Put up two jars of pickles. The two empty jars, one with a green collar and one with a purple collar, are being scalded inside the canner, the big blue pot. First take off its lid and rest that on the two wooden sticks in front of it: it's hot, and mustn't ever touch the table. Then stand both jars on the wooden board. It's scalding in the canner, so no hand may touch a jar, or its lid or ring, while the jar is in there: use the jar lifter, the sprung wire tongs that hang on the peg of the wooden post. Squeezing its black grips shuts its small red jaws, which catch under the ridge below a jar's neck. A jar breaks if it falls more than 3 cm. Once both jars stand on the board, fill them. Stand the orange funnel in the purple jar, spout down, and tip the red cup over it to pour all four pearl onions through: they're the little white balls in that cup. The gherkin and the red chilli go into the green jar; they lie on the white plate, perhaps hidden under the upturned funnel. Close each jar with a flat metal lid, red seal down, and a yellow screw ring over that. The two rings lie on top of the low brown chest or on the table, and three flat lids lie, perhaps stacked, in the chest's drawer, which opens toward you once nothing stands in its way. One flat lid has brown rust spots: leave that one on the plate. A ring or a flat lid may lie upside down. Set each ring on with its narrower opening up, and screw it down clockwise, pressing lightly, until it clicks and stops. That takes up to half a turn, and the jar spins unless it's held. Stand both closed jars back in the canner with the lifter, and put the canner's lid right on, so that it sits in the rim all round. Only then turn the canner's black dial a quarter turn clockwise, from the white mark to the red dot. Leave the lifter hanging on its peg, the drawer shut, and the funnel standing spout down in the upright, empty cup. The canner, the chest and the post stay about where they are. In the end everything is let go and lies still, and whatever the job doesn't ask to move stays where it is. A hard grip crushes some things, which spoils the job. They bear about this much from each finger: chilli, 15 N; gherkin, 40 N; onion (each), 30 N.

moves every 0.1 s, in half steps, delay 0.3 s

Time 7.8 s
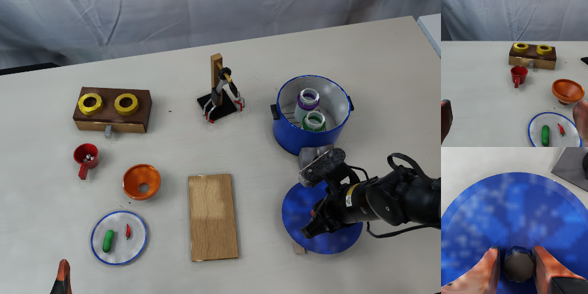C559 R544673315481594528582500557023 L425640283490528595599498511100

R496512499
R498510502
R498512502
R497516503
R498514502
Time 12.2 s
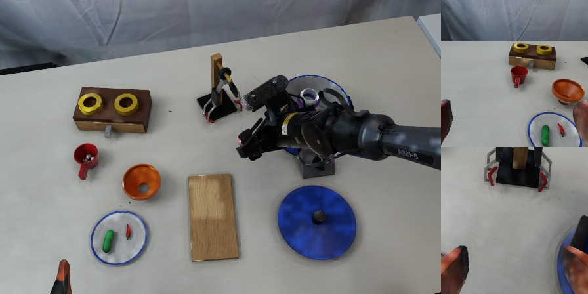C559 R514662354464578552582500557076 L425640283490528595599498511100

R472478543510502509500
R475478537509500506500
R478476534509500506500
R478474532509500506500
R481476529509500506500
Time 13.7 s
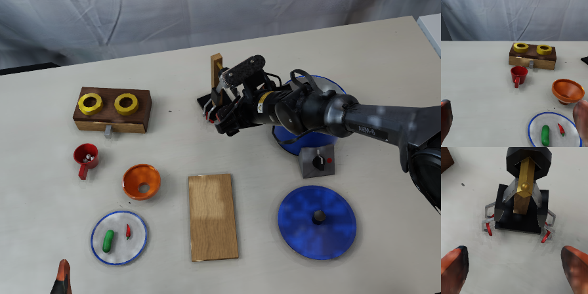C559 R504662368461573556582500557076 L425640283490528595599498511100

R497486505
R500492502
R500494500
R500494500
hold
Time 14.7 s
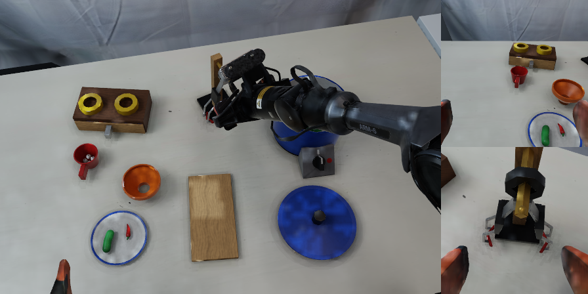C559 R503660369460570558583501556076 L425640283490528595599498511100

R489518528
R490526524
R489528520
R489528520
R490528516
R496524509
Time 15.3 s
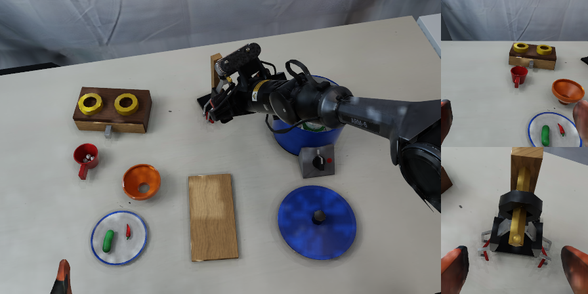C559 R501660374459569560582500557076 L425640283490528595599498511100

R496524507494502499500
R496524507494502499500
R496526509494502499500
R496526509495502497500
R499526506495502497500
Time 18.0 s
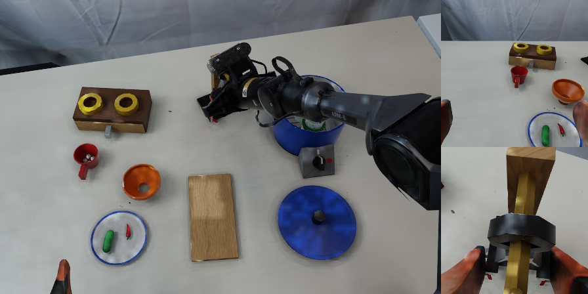C559 R498665379460571558583501556047 L425640283490528595599498511100

R498492502
R498492502
R498492502
R500492500
R500494500
R500496500
R500496500
R500496500
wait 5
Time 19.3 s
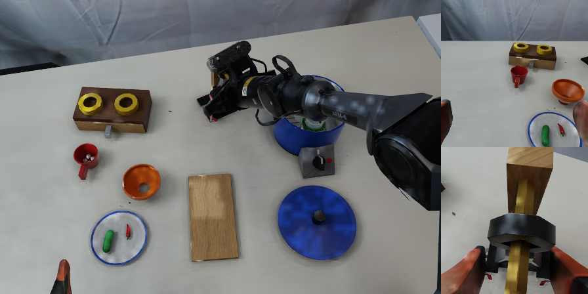C559 R498664379460571558583501556047 L425640283490528595599498511100

R504502493
R507502485
R511504478
R512504476500498500500
R509502479
R506500481
R506500481502496502500
R507500477
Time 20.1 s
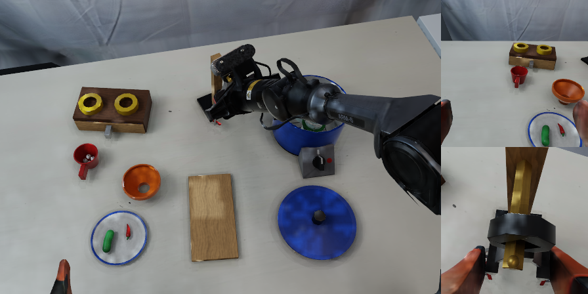C559 R500664376460571558583501556047 L425640283490528595599498511100

R511500472
R516498467502498502500
R522480458
R528462451
R531422464500502502500
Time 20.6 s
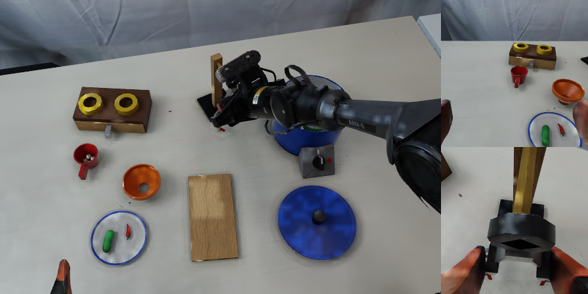C559 R503664371459571557582501558047 L425640283490528595599498511100

R534394477500504500500
R548380488498508500500
R559376495498512498500
R579386495496516499500
R592398494496518499500
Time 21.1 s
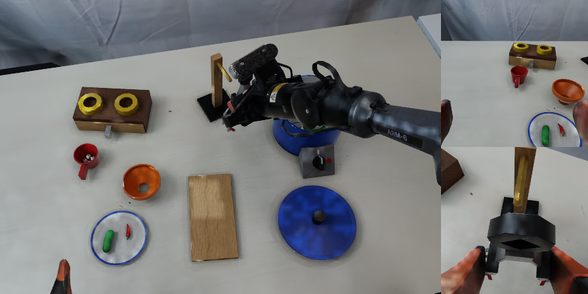C559 R508649364458570558582501557047 L425640283490528595599498511100

R598430493496518499500
R592456494496518499500
R585472495494516499500
R559488495494512499500
R549524493494510499500
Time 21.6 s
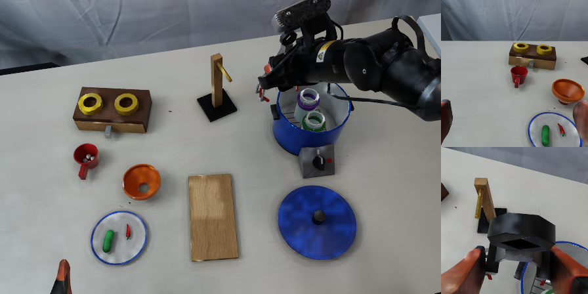C559 R525627364465570562588502548047 L425640283490528595599498511100

R546552494496510499500
R550566497496510499500
R536552502500508502500
R521542505
R513538505
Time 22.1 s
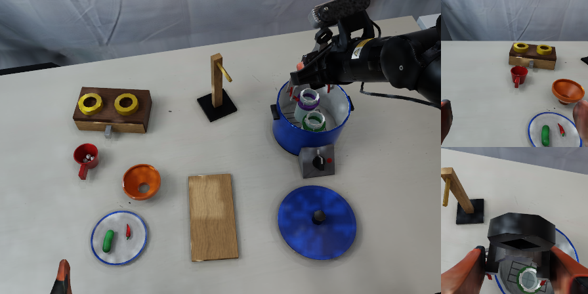C559 R537628362472573563592502539047 L425640283490528595599498511100

R509538504
R507536504502502500500
R507532506
R505530505
R505532505
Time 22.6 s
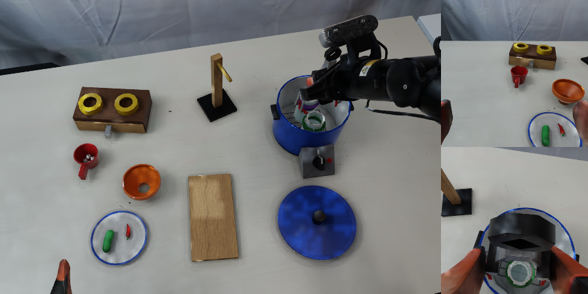C559 R542636362473572563593502537047 L425640283490528595599498511100

R505534503498504502500
R505534503
R505530503
R503524505
R503518505
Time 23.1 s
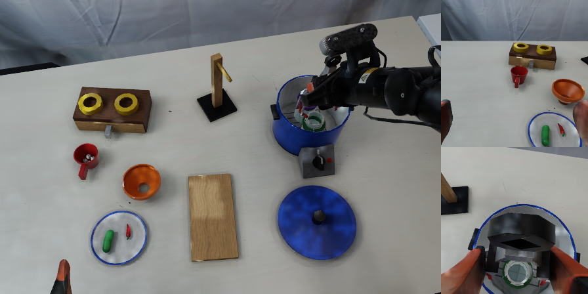C559 R543639362473572564593502537047 L425640283490528595599498511100

R503516505
R503516503
R502516502
R502514502
R500508500
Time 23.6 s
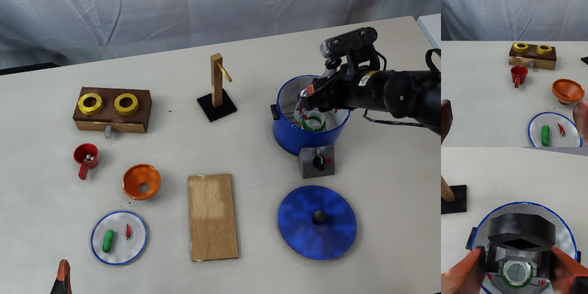C559 R543641362473572565593502536047 L425640283490528595599498511100

R500504500
hold
hold
R502518498
R504534499
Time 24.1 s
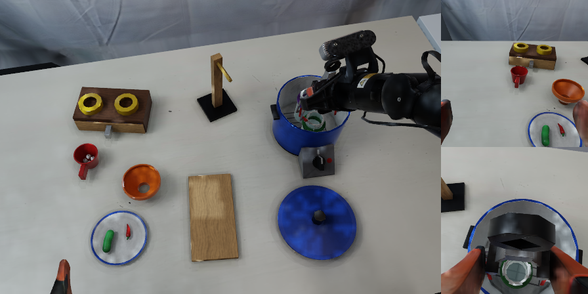C559 R544642362474572564593502535047 L425640283490528595599498511100

R502532498
R502530498
R500526500
R500526500
R500524502
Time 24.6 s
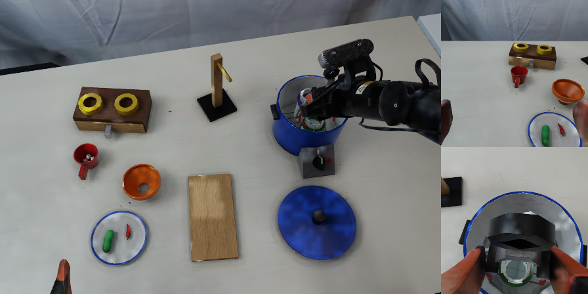C559 R544647362474572564594503535047 L425640283490528595599498511100

R500514502
R498512500
R498512500
R498516500
R498518500
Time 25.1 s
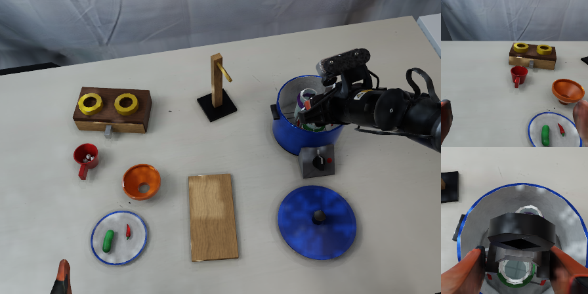C559 R544652362474572564594503535047 L425640283490528595599498511100

R498514500
R496506499
R497502497
hold
R497500497
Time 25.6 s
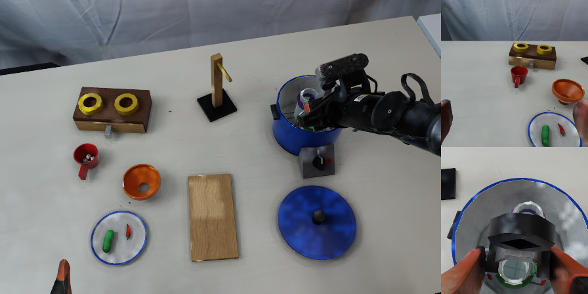C559 R544654362474572564594503535047 L425640283490528595599498511100

R497500497
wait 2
R498500500500500500475
R498500500500500500475
R498500500500500500486
R500500500500500500486
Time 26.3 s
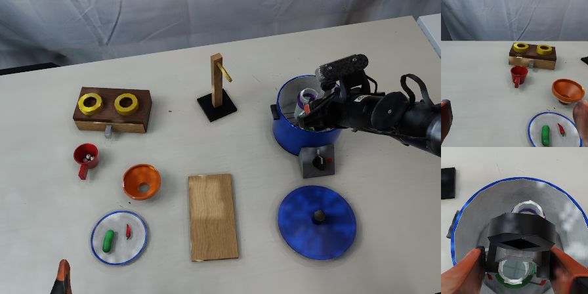C559 R544655362474572564594502535042 L425640283490528595599498511100

R500500500500500500486
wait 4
R498476500
R500452500
R498416500
R500384502
R499366504
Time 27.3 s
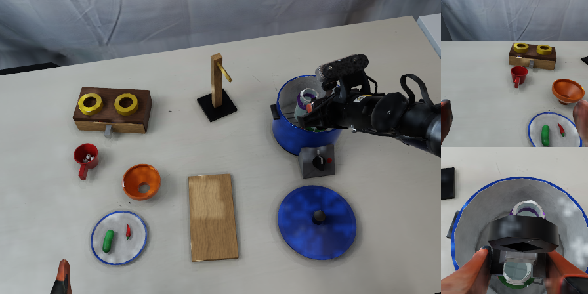C559 R545654362474573564594503534037 L425640283490528595599498511100

R502362500
R477398485502490500490
R452432469502482500490
R437458459502476500490
R428480455502474500490
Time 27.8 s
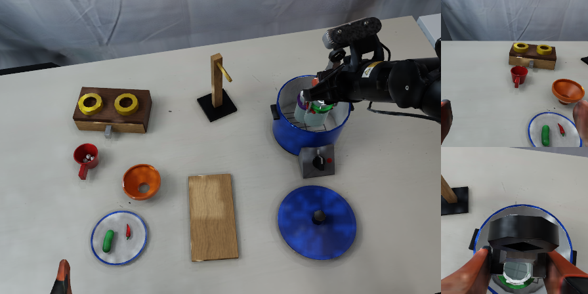C559 R543634362474573563593503536037 L425640283490528595599498511100

R428492457504474501490
R424500456505474503490
R445500469505480503490
R445504471505482505490
R441508472505480505490
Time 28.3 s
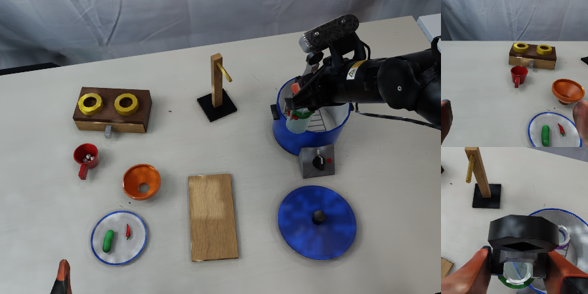C559 R531631354465574557587502550037 L425640283490528595599498511100

R430516466505476505490
R444510475505482503490
R444516475505482503490
R439520472503480503490
R431526468503478503490
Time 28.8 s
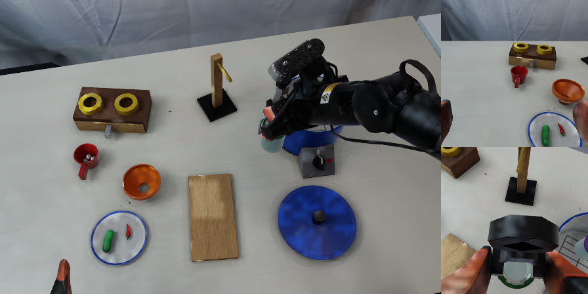C559 R519635346456574551578503563037 L425640283490528595599498511100

R446518475503482505490
R444518475503482505490
R439520472503482505490
R431522468503480503490
R446518475503484503490
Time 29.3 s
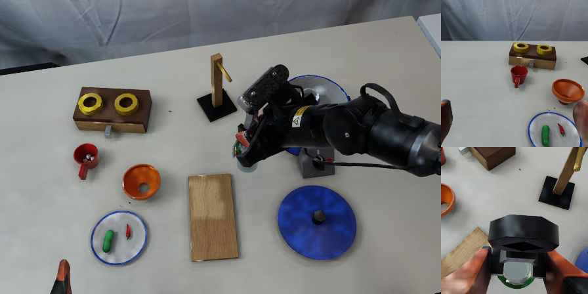C559 R508641339449574545568503573037 L425640283490528595599498511100

R459520482503486503490
R466522488503490505490
R469524491503492505490
R473522494502494502490
R478516497502494502490
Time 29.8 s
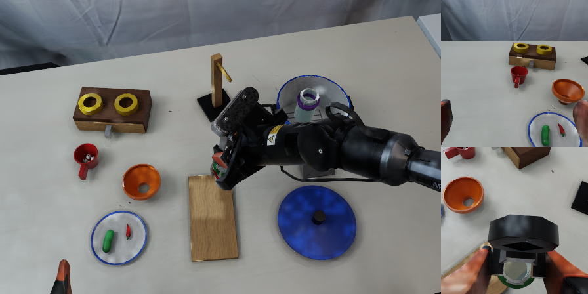C559 R498647333444573538558503581037 L425640283490528595599498511100

R482512498
R487508501
R493510503
R497510505
R497512505
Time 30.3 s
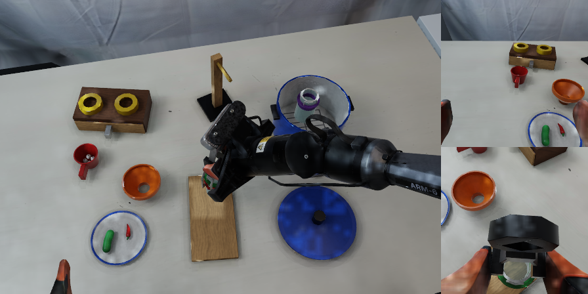C559 R494652331442573535554503584037 L425640283490528595599498511100

R497508505
R497502505
R497498505
R497496505
R499496506
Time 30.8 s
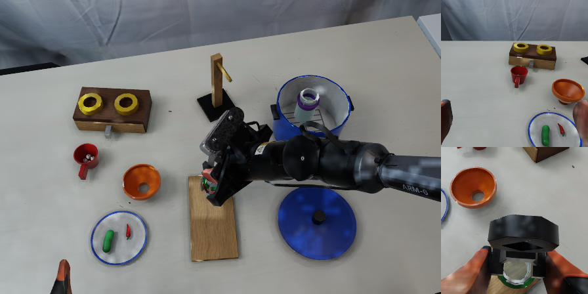C559 R494655331441573535554503584037 L425640283490528595599498511100

R499496504
R499498504
hold
hold
hold
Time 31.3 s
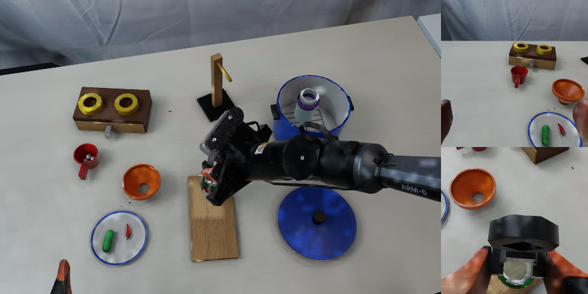C559 R493655331441572536554503584037 L425640283490528595599498511100

hold
R498498500502500500514
R498498500502500500508
hold
hold
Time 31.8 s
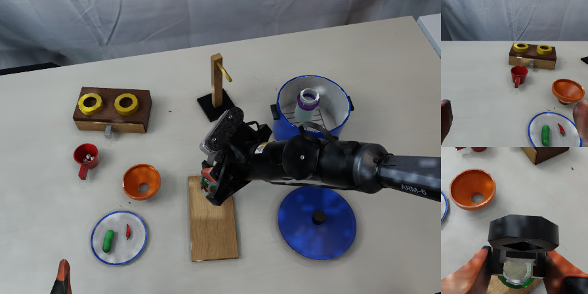C559 R493655331441572536554503584039 L425640283490528595599498511100

hold
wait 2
R500474498
R502446498
R516422512498504500500
R531412526500508500500
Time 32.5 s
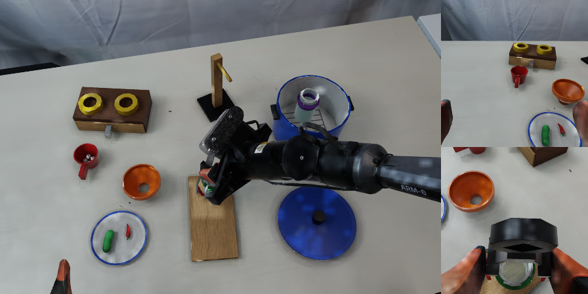C559 R493655332441572537555503583047 L425640283490528595599498511100

R551440544498516498500
R565468556498522498500
R571488559498522498500
R570492561500522498500
R570492561500522500500
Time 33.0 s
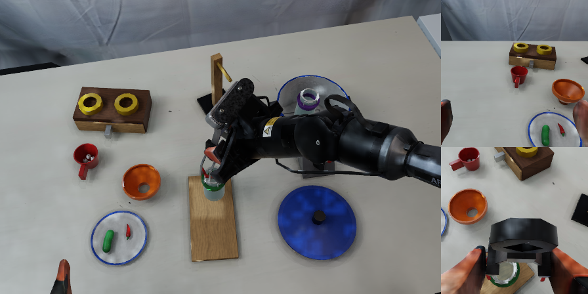C559 R497642336442572540559503581047 L425640283490528595599498511100

R571492559500522500500
R571492559500522500500
R568490561500524500500
R566488560500524500500
R568492563500524500500
